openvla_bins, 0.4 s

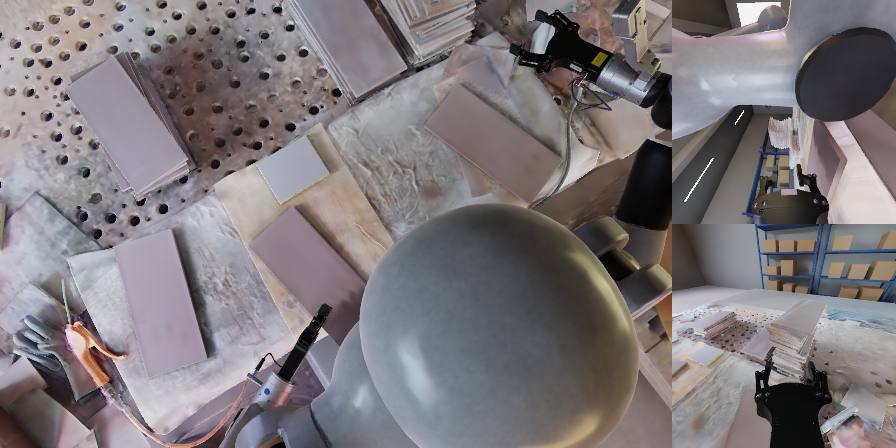R 332 -324 882, -76 -55 35, 62 -78 12, 69. L -23 166 962, 52 -85 7, 7 12 99, 35. Camera 1100, 0 -16 -99

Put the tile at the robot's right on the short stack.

128 128 128 128 128 128 255 133 164 122 125 119 124 125
